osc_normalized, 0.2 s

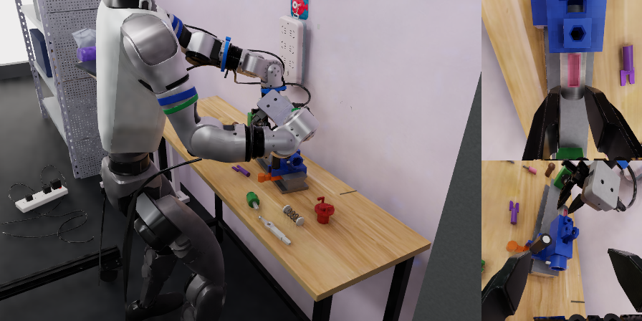R 294 -72 168, 22 84 -50, 82 12 56, 78. L 328 78 87, 2 -22 -97, -100 -1 -2, 22. Camera -87 -875 585, 28 83 -48, 95 -32 0

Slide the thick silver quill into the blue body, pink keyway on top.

[0.000, 0.000, 0.000, 0.000, 0.000, 0.000, -0.99, 0.004, -0.037, 0.000, 0.000, 0.000, 0.000, 0.58]
